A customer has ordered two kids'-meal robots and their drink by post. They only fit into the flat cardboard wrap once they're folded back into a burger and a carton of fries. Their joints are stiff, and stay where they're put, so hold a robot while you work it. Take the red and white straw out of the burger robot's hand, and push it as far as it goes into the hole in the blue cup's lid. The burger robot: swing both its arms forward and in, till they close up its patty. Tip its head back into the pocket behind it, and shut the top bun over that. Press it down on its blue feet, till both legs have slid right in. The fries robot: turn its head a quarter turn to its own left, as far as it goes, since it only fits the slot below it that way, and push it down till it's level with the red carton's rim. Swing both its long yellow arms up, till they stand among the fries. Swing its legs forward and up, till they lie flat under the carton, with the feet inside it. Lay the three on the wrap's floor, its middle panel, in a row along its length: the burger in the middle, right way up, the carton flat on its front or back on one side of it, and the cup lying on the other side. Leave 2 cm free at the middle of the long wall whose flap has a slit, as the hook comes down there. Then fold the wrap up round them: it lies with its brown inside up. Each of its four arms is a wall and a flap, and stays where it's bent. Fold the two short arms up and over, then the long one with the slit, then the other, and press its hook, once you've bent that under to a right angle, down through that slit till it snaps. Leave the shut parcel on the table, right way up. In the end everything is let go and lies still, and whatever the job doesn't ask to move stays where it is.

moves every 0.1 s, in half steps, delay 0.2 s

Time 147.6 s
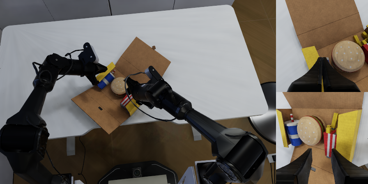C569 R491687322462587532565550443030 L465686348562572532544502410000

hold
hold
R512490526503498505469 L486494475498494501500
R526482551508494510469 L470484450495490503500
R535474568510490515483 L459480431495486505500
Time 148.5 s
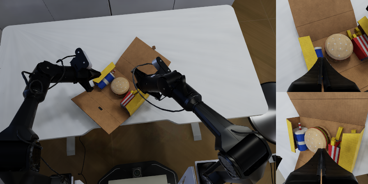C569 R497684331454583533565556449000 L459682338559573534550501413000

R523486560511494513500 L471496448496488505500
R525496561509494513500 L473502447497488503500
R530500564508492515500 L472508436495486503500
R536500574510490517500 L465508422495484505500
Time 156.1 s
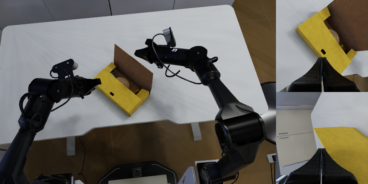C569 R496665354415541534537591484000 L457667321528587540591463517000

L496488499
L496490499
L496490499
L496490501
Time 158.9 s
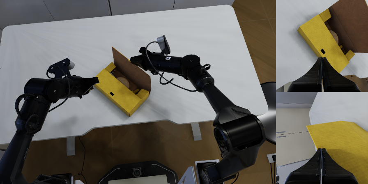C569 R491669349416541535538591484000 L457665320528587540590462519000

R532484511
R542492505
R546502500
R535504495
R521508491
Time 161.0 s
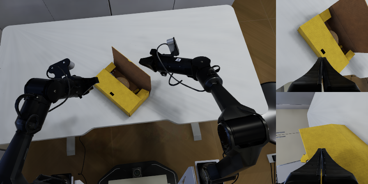C569 R500673350415541534538591484000 L457665320528587540590462519000

R484472506
R468444510
R455434506
R447440496
R447460483
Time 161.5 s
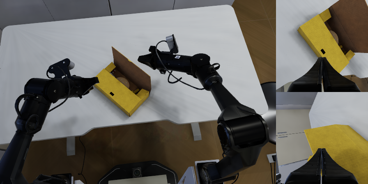C569 R497667351415540534536592483000 L457665320528587540590462519000

R445472473505504497500
R464478480505504497500
R484484491505504497500
R498500499
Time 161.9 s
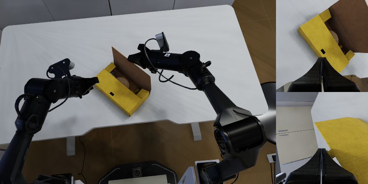C569 R487664347415541532538591484000 L457665320528587540590462519000

R503512503504504499500
R500514500504504499500
R496510499
R496514499
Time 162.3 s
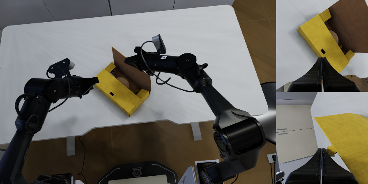C569 R487665346415541533537591484000 L457665320528587540590462519000

R496516499
R496512499
R496506499
R499496498
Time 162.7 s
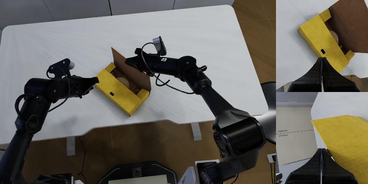C569 R487667346415540534537592484000 L457665320528587540590462519000

R501488498
R511488507
R519488514
R516486511
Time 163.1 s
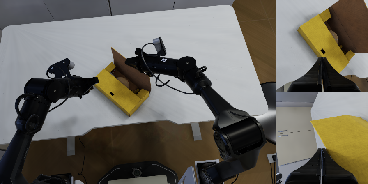C569 R487667346415541534537591483000 L457665320528587540590462519000

R510488509
R503496505
R499504502
R499510502
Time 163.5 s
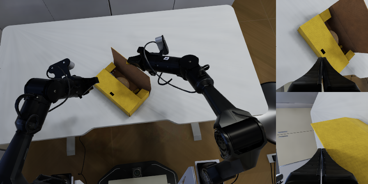C569 R489667348415541535537591483000 L457665320528587540590462519000

R499514502
R499510502
R499506502
R503490503
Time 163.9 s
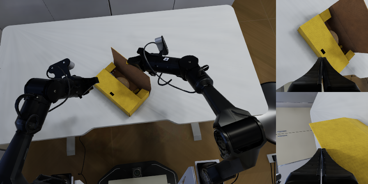C569 R489668348415540534537591484000 L457665320528587540590462519000

R505474504
R528478504
R543484501
R550490499
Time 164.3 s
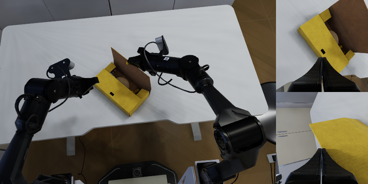C569 R490667348415541534537591482000 L457665320528587540590462519000

R536494495
R520504495505498497500
R510510494505498497500
R505512495
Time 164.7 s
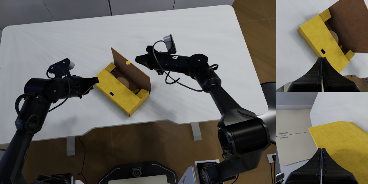C569 R497668349416541535537591482000 L457665320528587540590462519000

R505510497
R504510499
R504512501
R504514501
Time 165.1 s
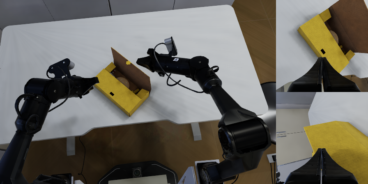C569 R498670348416541535538591484000 L457665320528587540590462519000

R502514501
R502508501
hold
hold
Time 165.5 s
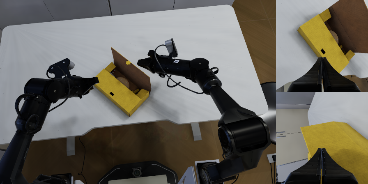C569 R498672348416541535538591484000 L457665320528587540590462519000

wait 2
R485474502
R472448503
R457446497
R450456486
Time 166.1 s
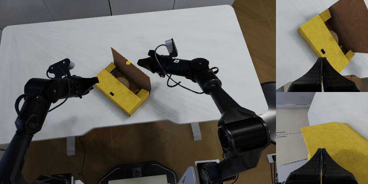C569 R497670349415541535537591483000 L457665320528587540590462519000

R448472478
R447480473
R465484482505502497500
R484486491
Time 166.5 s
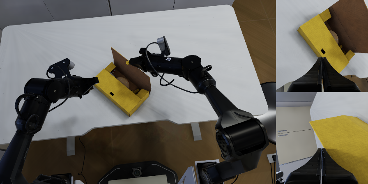C569 R488667345415541533538591483000 L457665320528587540590462519000

R495500496
R498510499
R498516499
R496516499
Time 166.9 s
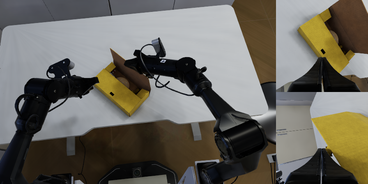C569 R487667344415542533538591483000 L457665320528587540590462519000

R496512499
R496508501
R498508501
R498508499
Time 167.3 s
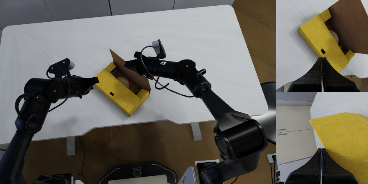C569 R487668344415540534537591485000 L457665320528587540590462519000

R498488499
R499470498
R523474506
R546478515
R541480511
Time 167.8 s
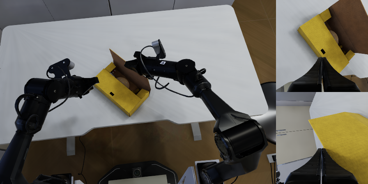C569 R487668344416542534538591483000 L457665320528587540590462519000

R541486511
R537492508506498500500
R538496506506498500500
R526506503
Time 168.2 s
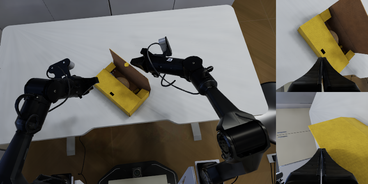C569 R494667347416541534537591482000 L457665320528587540590462519000

R513510499
R505510497
R502510499
R504514501
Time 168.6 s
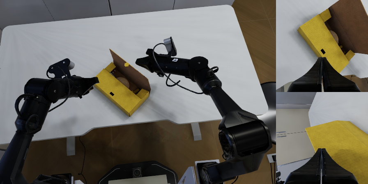C569 R497669347416541535538591484000 L457665320528587540590462519000

R504514501
R504516501
R502508501
hold
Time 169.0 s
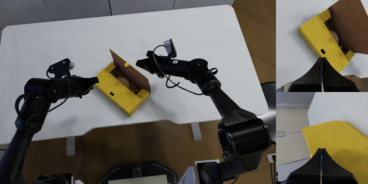C569 R497672347416541535538591484000 L457665320528587540590462519000

hold
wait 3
R492484500505492491500
R484472498510484480500
R478462498514478473500
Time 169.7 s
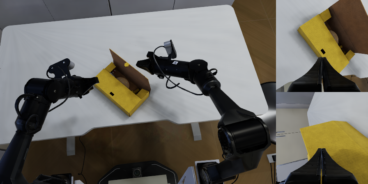C569 R497672347416541535538591485000 L457665320528587540590462519000

R474462495512476470500
R469468492513476468500
R467474491513476468500
R459488485513476468500
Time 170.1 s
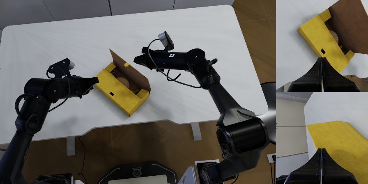C569 R494665347418551528552585498000 L457665320528587540590462519000

R451500480513478468500
R464504486508486477500
R481504495505494489500
R494510500
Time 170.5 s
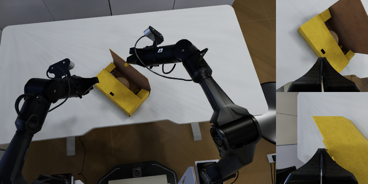C569 R486664344424562520564576511000 L457665320528587540590462519000

R500518506
R500524508
R497526510
R497516510
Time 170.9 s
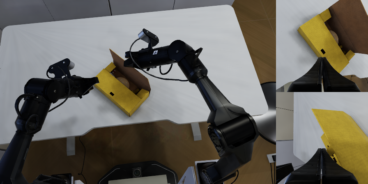C569 R486667343425564518566574512000 L457665320528587540590462519000

R497506510
R497500510
R497500510
R498478508
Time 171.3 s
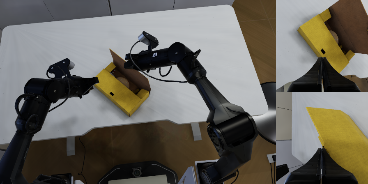C569 R486669343425563518566575512000 L457665320528587540590462519000

R498458508
R519464515
R536480518
R536492514
R534500513
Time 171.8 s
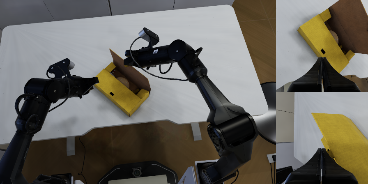C569 R487666345425563520565575511000 L457665320528587540590462519000

R528504510
R525508509
R515512504
R506516500
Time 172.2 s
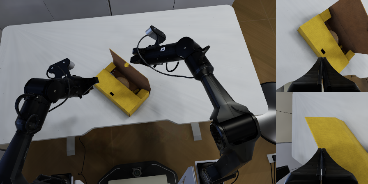C569 R493667348425563521566574512000 L457665320528587540590462519000

R501516498
R499518498
R500516500
R499516504
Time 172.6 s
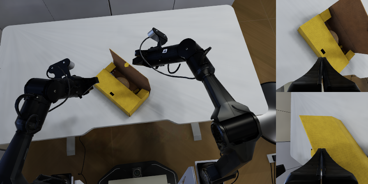C569 R494670346425563519566574512000 L457665320528587540590462519000

R498512506
R498506506
R498502506
R498498506
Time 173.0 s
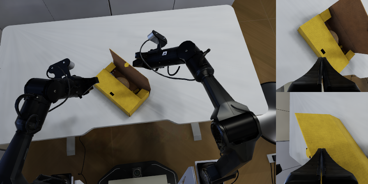C569 R494672346425563519566575512000 L457665320528587540590462519000

R499498504
R499498504
R499498504
hold
hold
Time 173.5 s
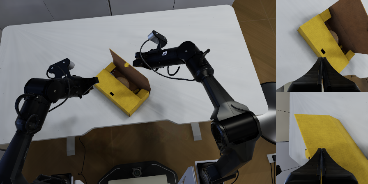C569 R494672347425563520566574512000 L457665320528587540590462519000

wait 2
R487502486499500498500
R476506475
R465508461498500493500
R462506456499500489500
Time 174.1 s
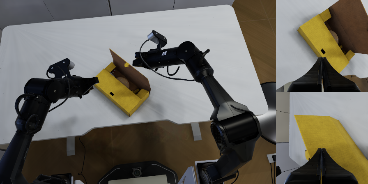C569 R492673346425563520566574511000 L457665320528587540590462519000

R458508455497500481500
R453516452493500471500
R452524454491500466500
R451530460491500464500
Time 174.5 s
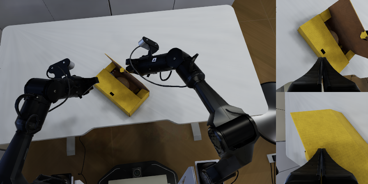C569 R485675339431570518572568510000 L457665320528587540590462519000

R458542466491500466500
R469548469490500468500
R478546473491500473500
R490532483493500479500
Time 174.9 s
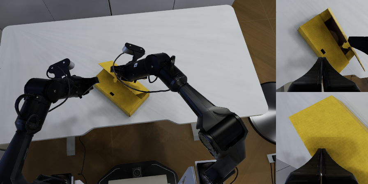C569 R478679335442580517582557508000 L457665320528587540590462519000

R494528486494500486500
R495526488495500488500
R495528488496498491500
R495526488496498491500
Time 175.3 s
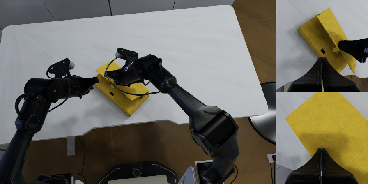C569 R475684332450585514587550505000 L457665320528587540590462519000

R496526491498498491500
R496526491498500491500
R494526490498500493500
R496522491498500493500
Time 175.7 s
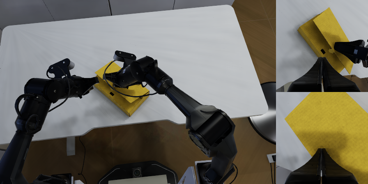C569 R474686331452587513588548506000 L457665320528587540590462519000

R498518493
R502516494
R503514497
R503512497
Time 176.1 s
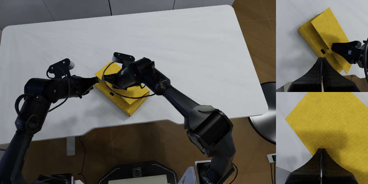C569 R473687330453587513588547505000 L457665320528587540590462519000

R503512497
R503512497
R503510497
R503508497
R502504499
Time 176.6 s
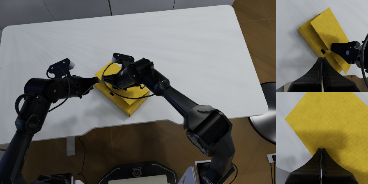C569 R473688330454588513589546505000 L457665320528587540590462519000

hold
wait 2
R501514498
R499526496
R497534495
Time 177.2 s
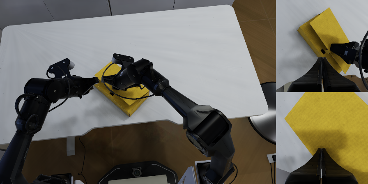C569 R473689329454588513589545505000 L457665320528587540590462519000

R494532498
R494518500
R496514501
R496514501
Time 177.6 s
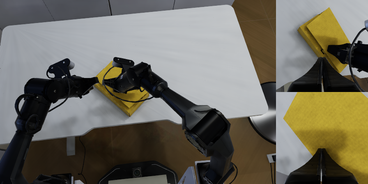C569 R473694328456589512590544505000 L457665320528587540590462519000

R496514501
R496518501
R494520500
R494522500
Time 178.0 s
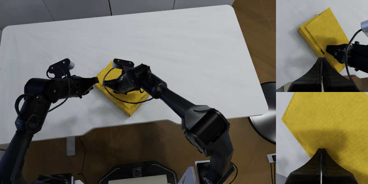C569 R473696328456589513590544505000 L457665320528587540590462519000

R494520500
R496518499
R499520498
R499520498
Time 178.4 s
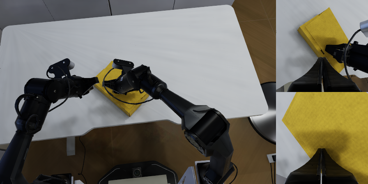C569 R473696329455588514589545506000 L457665320528587540590462519000

R499520498
R499520498
R499520498
R499518498
R499520498
R499520498
R499520498
R499520498
R499518496
R501518496
R501518496
